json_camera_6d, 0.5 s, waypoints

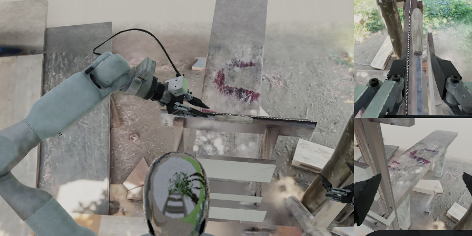R 455 146 1284, -36 -57 74, 93 -30 22, 92. L 81 -20 1265, 85 35 39, -10 85 -52, 28. Camera 1856, 0 -60 -80
{"right": {"position": [0.455, 0.146, 1.284], "rotation": [-0.090, -0.766, -0.637, 0.929, -0.296, 0.224], "gripper": 0.092}, "left": {"position": [0.081, -0.020, 1.265], "rotation": [0.514, -0.405, -0.757, -0.103, 0.846, -0.523], "gripper": 0.028}}

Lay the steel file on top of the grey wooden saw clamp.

{"right": {"position": [0.455, 0.146, 1.284], "rotation": [-0.090, -0.766, -0.637, 0.929, -0.296, 0.224], "gripper": 0.092}, "left": {"position": [0.056, -0.055, 1.222], "rotation": [0.512, -0.400, -0.760, -0.101, 0.851, -0.516], "gripper": 0.056}}
